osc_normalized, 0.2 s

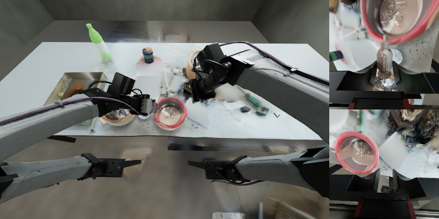R 313 -164 157, 35 9 -93, 26 -97 0, 40. L 303 118 101, 31 -52 -79, -91 8 -41, 47. Camera 47 -3 563, 46 1 -89, 2 -100 0

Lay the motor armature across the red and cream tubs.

[0.000, 0.000, 0.000, 0.000, 0.000, 0.000, 0.09, -0.045, 0.024, -0.046, 0.031, 0.057, 0.004, 0.92]
